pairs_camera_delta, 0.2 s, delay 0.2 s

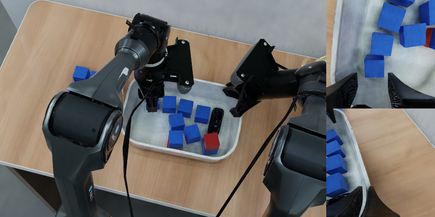R 151 -44 1007, -60 2 80, 57 -69 45, 10. L -28 -39 1004, -2 45 89, 8 89 -44, 43. Camera 959, 0 -43 -90

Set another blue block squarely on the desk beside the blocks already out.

R: grip=-5 | L: position x=+4 y=+4 z=+3 rotation rx=-0.2 ry=+0.4 rz=-0.2 grip=-1
